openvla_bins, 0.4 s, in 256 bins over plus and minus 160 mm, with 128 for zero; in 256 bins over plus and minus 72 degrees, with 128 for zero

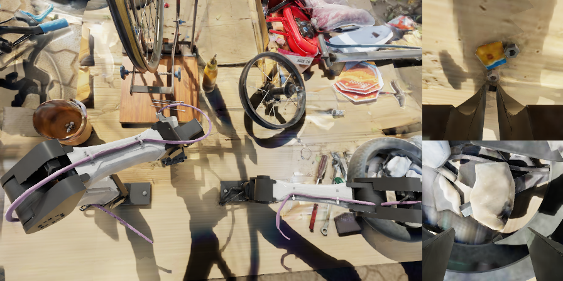R 682 208 675, 32 11 94, 28 94 -21, 85. L -133 71 714, -15 12 98, 96 -19 18, 12. Camera 712, 12 -26 -96

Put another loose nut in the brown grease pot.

128 128 128 128 128 128 248 105 126 104 123 124 126 0
